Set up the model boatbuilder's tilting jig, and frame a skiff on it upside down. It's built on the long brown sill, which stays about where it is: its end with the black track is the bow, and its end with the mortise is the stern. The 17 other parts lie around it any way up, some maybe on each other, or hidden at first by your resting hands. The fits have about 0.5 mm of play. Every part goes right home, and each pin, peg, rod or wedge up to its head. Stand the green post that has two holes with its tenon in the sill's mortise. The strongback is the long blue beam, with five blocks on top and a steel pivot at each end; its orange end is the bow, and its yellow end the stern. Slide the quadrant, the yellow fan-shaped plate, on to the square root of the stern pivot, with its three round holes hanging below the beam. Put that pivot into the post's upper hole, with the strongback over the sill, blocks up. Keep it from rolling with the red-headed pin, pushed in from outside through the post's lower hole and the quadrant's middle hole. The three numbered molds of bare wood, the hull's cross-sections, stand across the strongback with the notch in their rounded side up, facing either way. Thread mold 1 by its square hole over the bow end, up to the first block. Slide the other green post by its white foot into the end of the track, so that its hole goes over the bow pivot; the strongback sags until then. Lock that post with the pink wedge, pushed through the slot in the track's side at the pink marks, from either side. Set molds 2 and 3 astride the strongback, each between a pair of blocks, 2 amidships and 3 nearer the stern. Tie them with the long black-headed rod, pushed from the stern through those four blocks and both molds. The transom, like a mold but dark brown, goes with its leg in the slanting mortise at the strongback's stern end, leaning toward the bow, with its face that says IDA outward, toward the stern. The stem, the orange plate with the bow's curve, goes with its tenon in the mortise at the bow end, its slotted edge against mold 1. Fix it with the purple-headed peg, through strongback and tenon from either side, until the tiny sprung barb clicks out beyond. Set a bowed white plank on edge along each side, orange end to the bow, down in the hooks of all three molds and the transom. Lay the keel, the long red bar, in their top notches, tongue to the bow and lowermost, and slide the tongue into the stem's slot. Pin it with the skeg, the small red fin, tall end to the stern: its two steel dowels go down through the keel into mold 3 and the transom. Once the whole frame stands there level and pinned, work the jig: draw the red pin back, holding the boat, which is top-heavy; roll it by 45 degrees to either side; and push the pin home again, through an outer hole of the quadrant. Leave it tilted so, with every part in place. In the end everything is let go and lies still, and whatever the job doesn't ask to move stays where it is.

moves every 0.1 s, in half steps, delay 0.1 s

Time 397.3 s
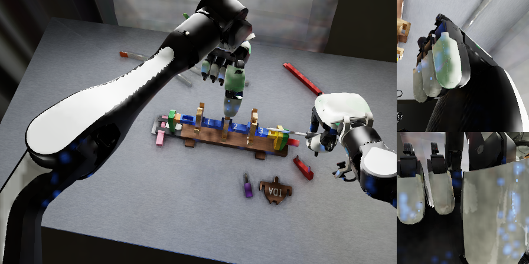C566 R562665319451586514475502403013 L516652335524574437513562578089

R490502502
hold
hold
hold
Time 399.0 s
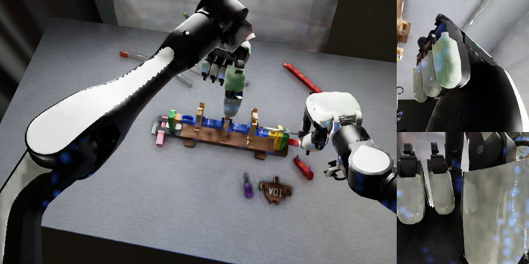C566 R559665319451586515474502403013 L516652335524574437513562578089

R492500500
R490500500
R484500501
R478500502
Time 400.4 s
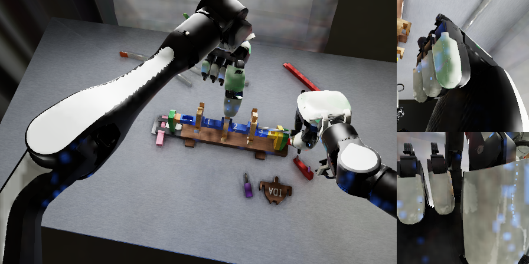C566 R555665320451586515474502403013 L516652335524574437513562578089

R486500503
R490500502
R494500501
hold
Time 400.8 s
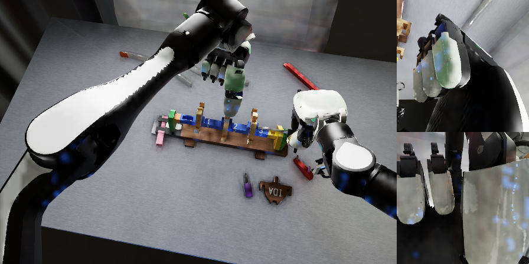C566 R553665321451586515475502403013 L516652335524574437513562578089

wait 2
R490500502
R482500504
R476500505
R474500503
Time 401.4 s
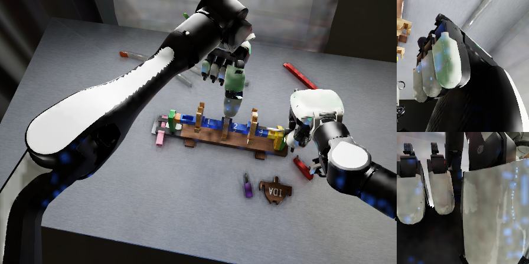C566 R550665321451586515474502403013 L516652335524574437513562578089

R475500505
R475500505
R475500505
R475500505
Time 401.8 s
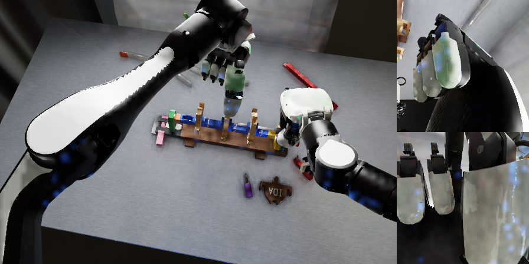C566 R545665322451586515475502403013 L516652335524574437513562578089

R476500505
R476500505
R486500503
R494500501
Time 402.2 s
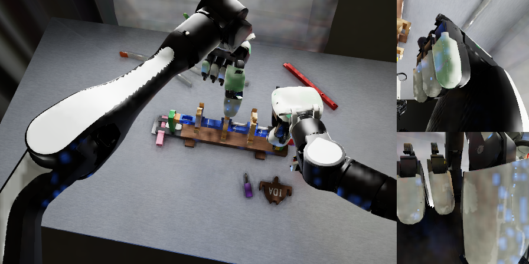C566 R541665322451586514475502403013 L516652335524574437513562578089

hold
hold
R496500501
R490500502
R486500503
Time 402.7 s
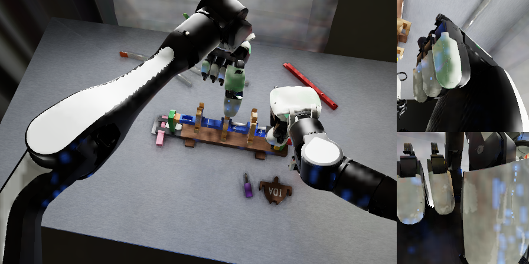C566 R541665323451586515475502403013 L516652335524574437513562578089

R486500503
R486500503
R486500503
R486500503
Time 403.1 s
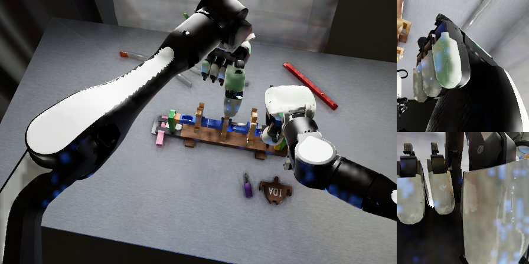C566 R538665323451586515475502403013 L516652335524574437513562578089

R486500503
R486500503
R488500502
R492500502
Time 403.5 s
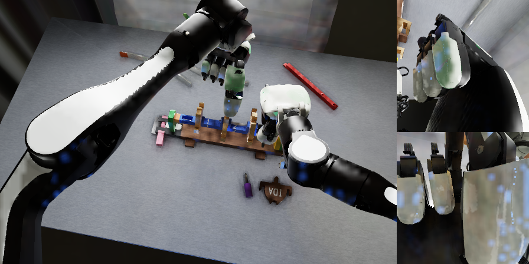C566 R536665324451586515475502403013 L516652335524574437513562578089

R496500499
R496500499
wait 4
R498502500500498500517
R498500500500498500517
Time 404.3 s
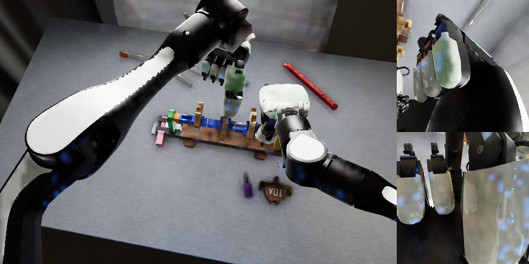C566 R536665324451586515475502403015 L516652335524574437513562578089

R498502498500498500513
R502500500500500500508
R504500499500500500506
R504500499500500500505
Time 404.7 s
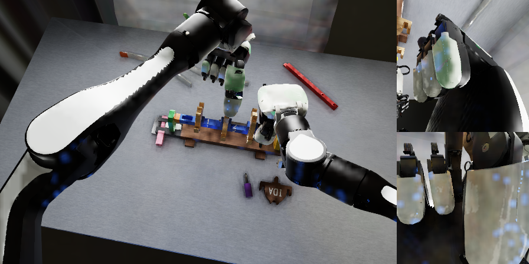C566 R535665324450586514475502403020 L516652335524574437513562578089

R502502500500500500505
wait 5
R506484499
R512466498
R514458489503490493512
R514458479507480486512
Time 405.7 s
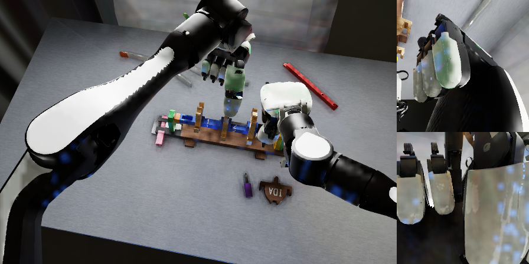C566 R537660323453587514478503402023 L516652335524574437513562578089

R511480451508466478527
R509496431508454470525
R507518413505448464538
R507534405503446463531
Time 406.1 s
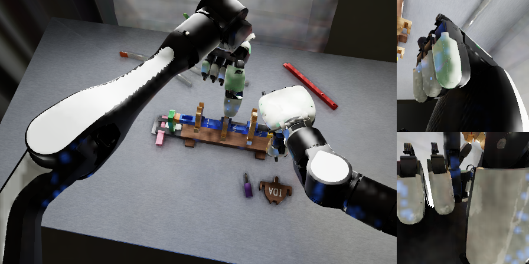C566 R540659310471595506513511401052 L516652335524574437513562578089

R506544409501448465536
R508550417499450465527
R507552433500456467519
R505552446498460472511
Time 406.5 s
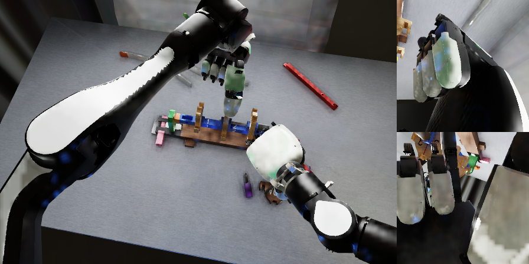C566 R541669296493600501546504411078 L516652335524574437513562578089

R504550467498472482507
R502552481500482490505
R500546492501492494500
R502540498
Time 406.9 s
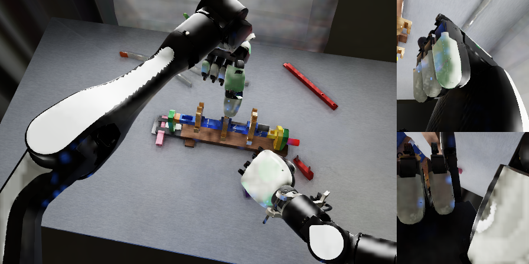C566 R541678292500600500556501417080 L516652335524574437513562578089

R498522502
R500508500
hold
hold
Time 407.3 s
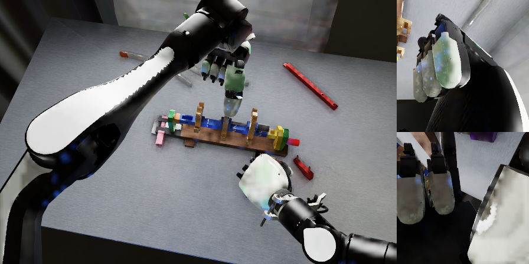C566 R541680292500600501556501417080 L516652335524574437513562578089

hold
R500514500
R502524500498498500500
R502526500
R502524502
R500518500
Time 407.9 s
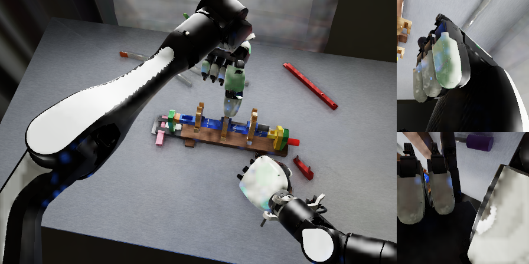C566 R542684292500600500556500417080 L516652335524574437513562578089

R500514500
R500510500
R500508500
hold
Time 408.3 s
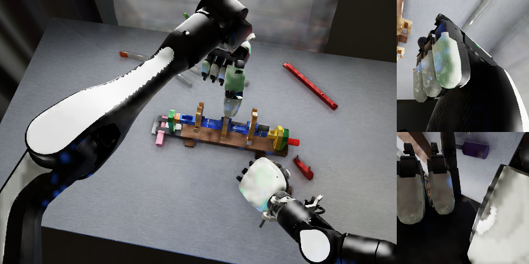C566 R542686292500600500557500418080 L516652335524574437513562578089

hold
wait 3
R500504500
R500504500500500500460
R500502500500500500460
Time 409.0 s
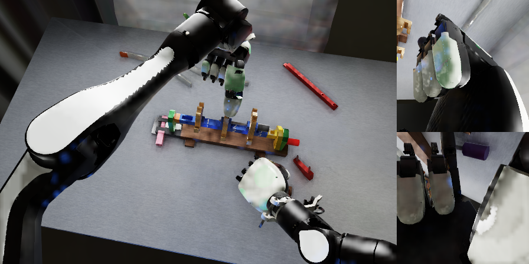C566 R542686292500600500557500417069 L516652335524574437513562578089

R500502500500500500460
R500502502500500500460
R500502502500500500460
R500502502500500500460
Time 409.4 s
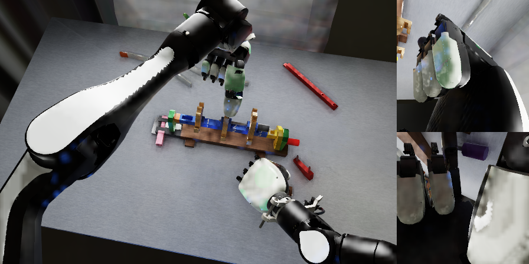C566 R542686292500600500557500418065 L516652335524574437513562578089

R500498502
R500494502
R500484502
R500478500
R498470502
R496466503
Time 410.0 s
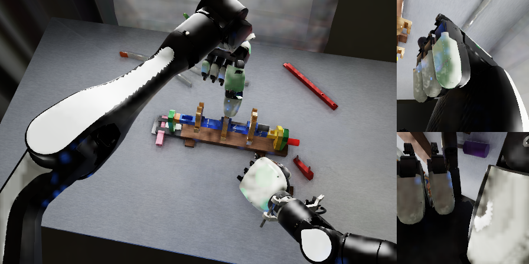C566 R542683292500600499557499418065 L516652335524574437513562578089

R498472502
R498480500
R498488500
R498492500
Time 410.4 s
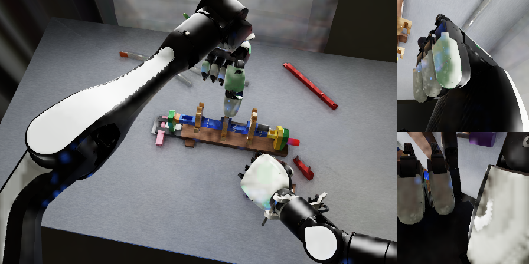C566 R542680292500600499556499417065 L516652335524574437513562578089

R498494500
R498494502
R498496500
R498496500
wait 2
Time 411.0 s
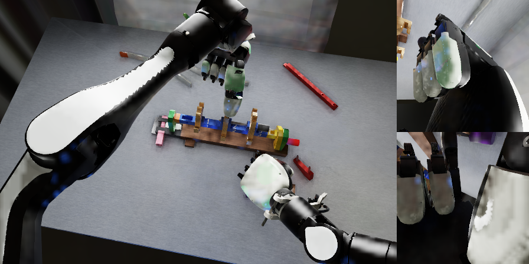C566 R542680292500600499557500417065 L516652335524574437513562578089

hold
R499492506496506503490
R498486511493512507490
R497476517491518514490
R500472520489522516490
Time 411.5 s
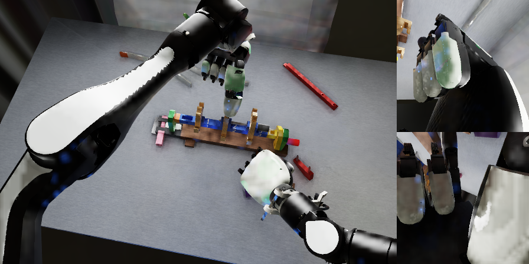C566 R541676293493600494550499413065 L516652335524574437513562578089

R499464527484528522490
R500458531481532526490
R498454533482536530490
R501454535482536532490
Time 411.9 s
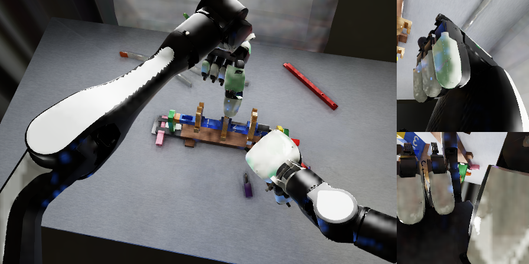C566 R540669298477596487533495406065 L516652335524574437513562578089

R499452535481538536490
R499452537479538539490
R500452543478540541490
R501452545476542544490
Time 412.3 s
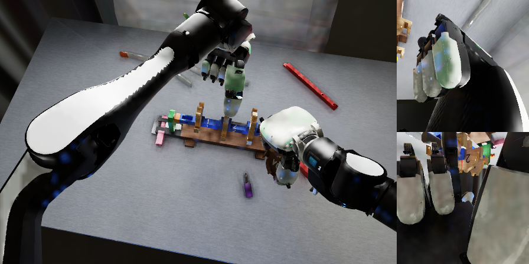C566 R540660305450585482512486402065 L516652335524574437513562578089

R502456551475544546490
R501458555471546549490
R502466559469548549490
R502470561469548549490
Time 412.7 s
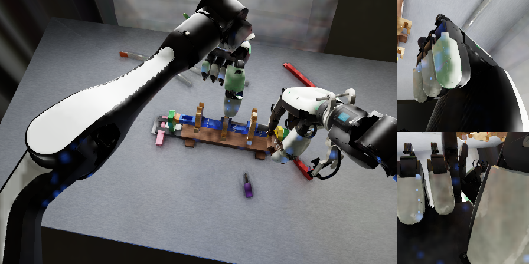C566 R540651316418557490487464408065 L516652335524574437513562578090

R505482556468546545490
R506490552468544543490
R506504542469540539490
R507514533472536532490
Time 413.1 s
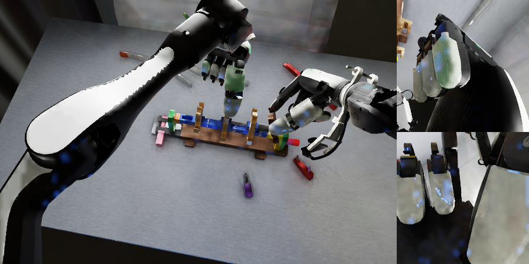C566 R540649324405532505477443421065 L516652335524574437513562578090

R509526523476528523490
R509532515481520518490
R507536507488512511490
R509538502495504503490
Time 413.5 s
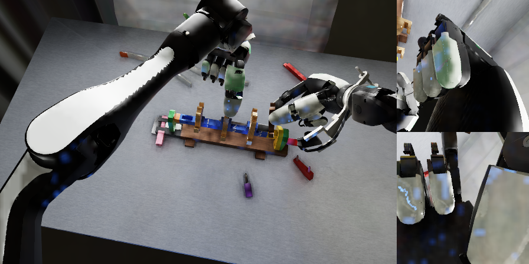C566 R542655327403521515474430433065 L516652335524574437513562578090

R504524501
R500510502
hold
hold
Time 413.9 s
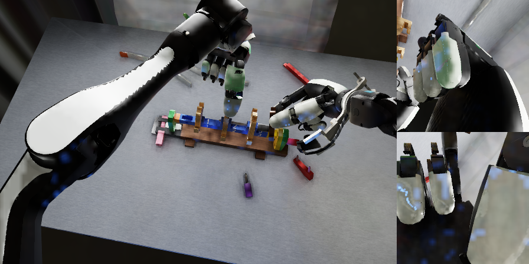C566 R543657327403521515474430434065 L516652335524574437513562578090

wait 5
R502506498500502500490
R505512495502504502490
R505510493
R501506494
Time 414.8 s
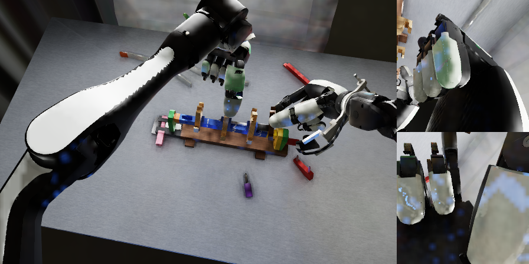C566 R543658327404520517473430434065 L516652335524574437513562578090

hold
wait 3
R500500500496500499490
R500500502492500500490
R502504502494500499490
